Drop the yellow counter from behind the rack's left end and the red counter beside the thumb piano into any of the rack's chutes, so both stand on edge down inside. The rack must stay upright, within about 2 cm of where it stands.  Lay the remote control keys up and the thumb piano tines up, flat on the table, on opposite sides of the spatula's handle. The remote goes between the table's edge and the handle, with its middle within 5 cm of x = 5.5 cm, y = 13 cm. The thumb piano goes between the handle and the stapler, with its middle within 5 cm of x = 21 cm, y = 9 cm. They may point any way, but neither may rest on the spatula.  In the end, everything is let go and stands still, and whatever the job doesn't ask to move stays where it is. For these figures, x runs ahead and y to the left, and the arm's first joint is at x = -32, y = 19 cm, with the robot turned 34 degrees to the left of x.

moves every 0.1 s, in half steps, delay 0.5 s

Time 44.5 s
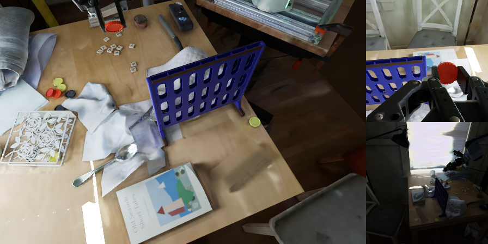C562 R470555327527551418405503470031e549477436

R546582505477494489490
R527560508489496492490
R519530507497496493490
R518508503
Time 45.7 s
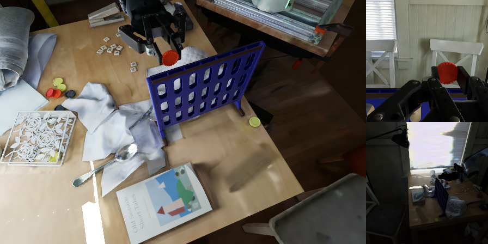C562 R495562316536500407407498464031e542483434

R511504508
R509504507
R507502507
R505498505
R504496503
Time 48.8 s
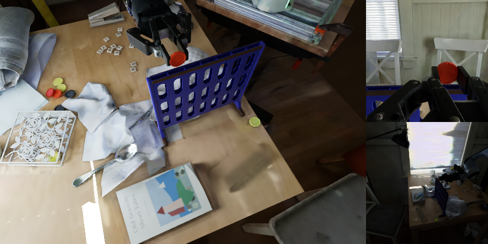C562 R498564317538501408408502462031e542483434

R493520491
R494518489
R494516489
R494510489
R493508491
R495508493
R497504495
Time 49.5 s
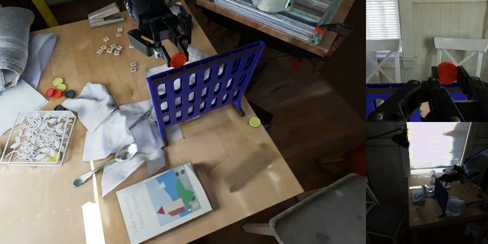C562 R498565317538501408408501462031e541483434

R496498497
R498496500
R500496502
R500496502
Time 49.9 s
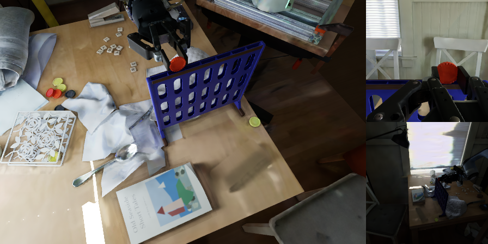C562 R498566316538501408408500462031e540485434

R500496502
R500496502500502498519
R500496502500500498519
R502492502500500498519
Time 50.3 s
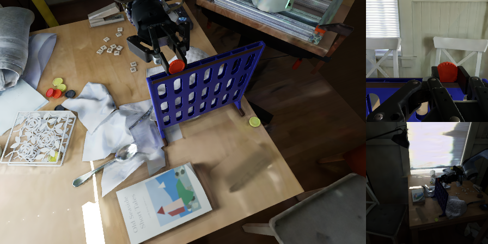C562 R497567315538500408408500462031e540485433

R502488502500500498512
R504458503
R507428505500500500500
R518412515510490518500
R533408525519480535500
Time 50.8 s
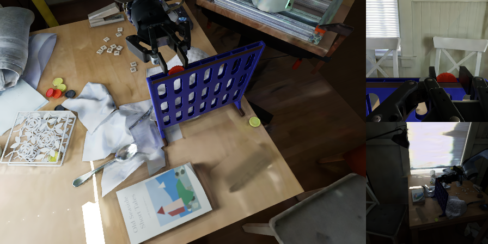C562 R497567315538500408408500462042e540485433

R546420531529474549500
R552430532534472556500
R559446523536470558500
R562462515536470558500
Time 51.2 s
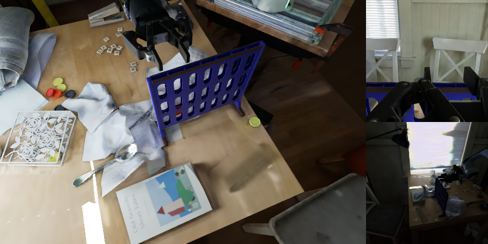C562 R497563315539501408408498461050e542484434

R566480502534470558500
R568492492534470560500
R569504482532470559500
R570510476532470559500
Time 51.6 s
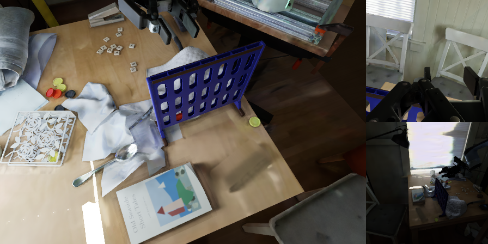C562 R502552318548521415416482448050e551475436

R571512472532472557500
R569512472532472557500
R567510471532470557500
R565510471532470559500
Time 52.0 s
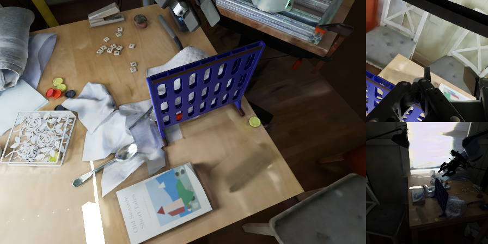C562 R511548317549550429435468432050e562469437

R563510471532470559500
R563510471530470559500
R561510470530472557500
R559512472530472557500
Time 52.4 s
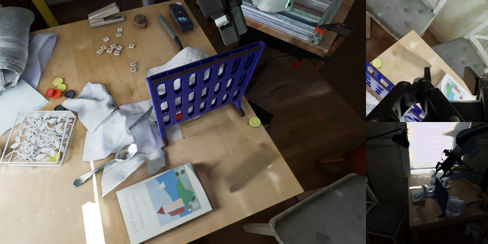C562 R522549311539575447458463417050e570467435

R552518475530472557500
R546524474530470557500
R539534479532470557500
R533540485534470556500
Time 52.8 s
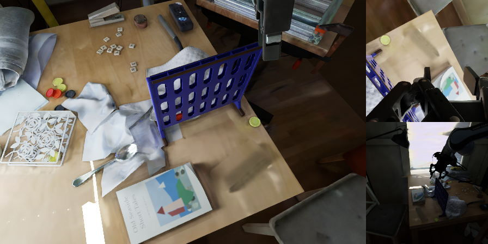C562 R533550306520592465485468407050e575466432

R537568493530478545500
R542594500523484534500
R531632525517492519500
R517658549513496510500
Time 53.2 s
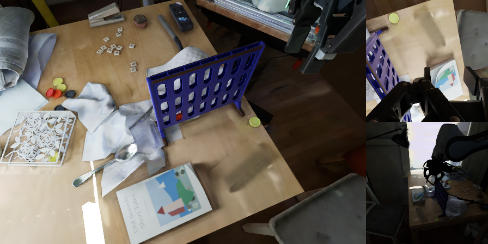C562 R542551302497597478505478403050e579467430

R503672565507498505500
R497676576
R498676581
R504674583
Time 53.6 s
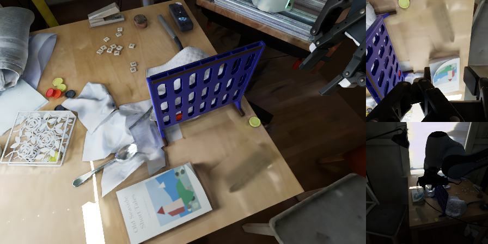C562 R551560299473596489523495403050e581469423

R509672578
R510672572
R508658556
R506646539
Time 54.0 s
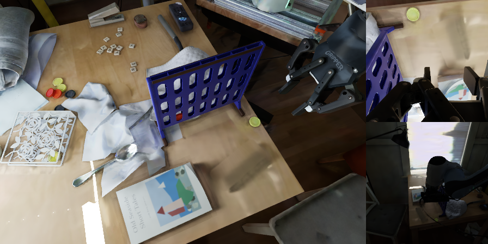C562 R553585306471595492524499403050e580472418

R505604523
R502566512
R499536506
R496520501
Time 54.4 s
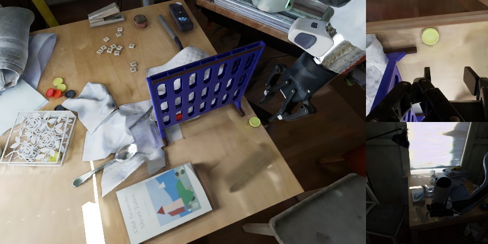C562 R553610315470595492524499403050e578476413

R496516501
R498518502
R497518504
R497518504
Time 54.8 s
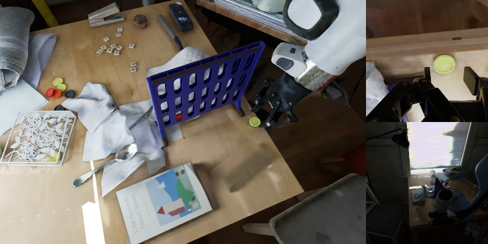C562 R555626319471595493524500403050e576482406

R497516504
R497514504
R497512504
R497512504
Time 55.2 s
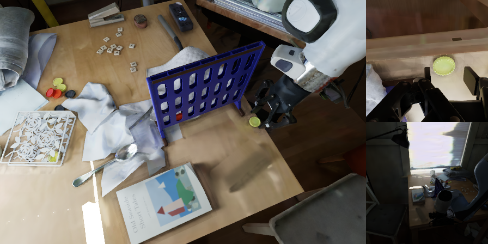C562 R554627319471595492524500403050e577483405

R497510504
R498508502
hold
hold
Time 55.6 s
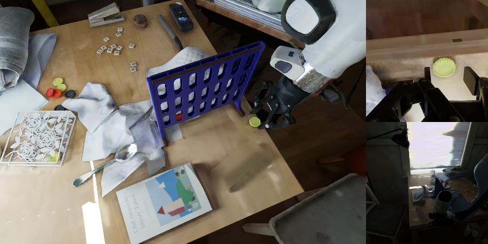C562 R554628319471595492524500403050e576483405

hold
hold
hold
R500502500
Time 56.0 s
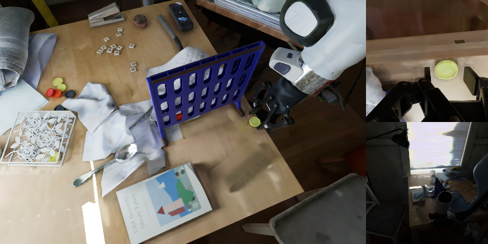C562 R554629319470595493525500403050e576484404

R500504502
R500508500500500500492
R500510500500500500492
R500508500500500500491
R500508500
R500504498500500500494
R502504498
R502504500500500500493
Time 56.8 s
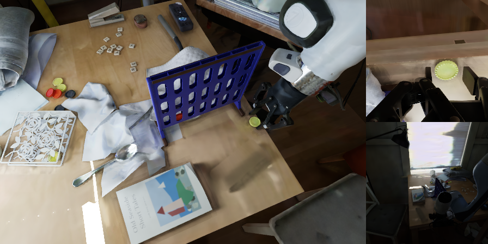C562 R554630319470595493525500403044e576484404

R502504502
R502504502500500500494
R502504502
R502504502
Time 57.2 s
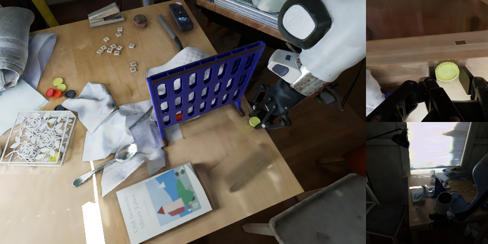C562 R554631319470595493525500403036e576485403

R502506502
R502506502
R502506502
R502506502
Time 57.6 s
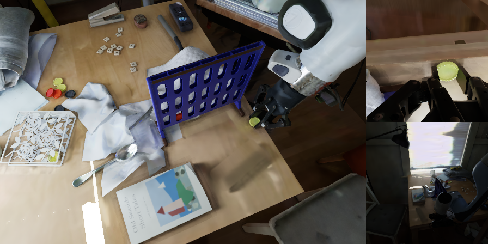C562 R554630319470595492525500403031e576485403

R502506502
R502506502
R502504502500500500489
R502504502500500500489
R502500502500500500469
R502496502500500498469
R502462502500500498469
R502430500
